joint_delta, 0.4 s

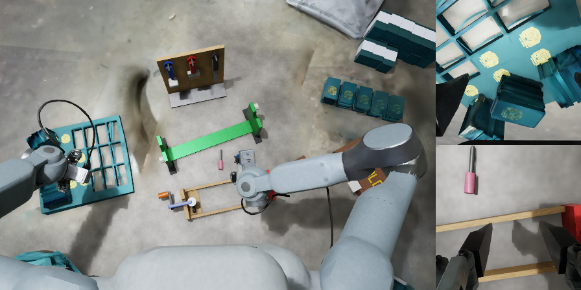R joints 3 56 -96 108 126 8 56, 301 -106 118, 23 2 -97, 8 -100 0, 50. L joints -23 -15 108 -97 9 16 37, 322 476 152, 10 16 -98, -95 32 -5, 100. Camera 126 -12 1329, 23 -1 -97, -3 -100 0

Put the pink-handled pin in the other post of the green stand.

R461589542396547502506501 L495523493537637425519501
